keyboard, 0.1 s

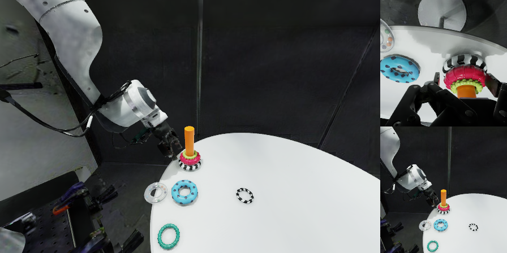R -60 407 500, 49 86 -12, 18 4 98, 80. Camera 473, -1 48 88, 100 1 0

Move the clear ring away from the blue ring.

> a4 f1 s15 q3 j3 x1
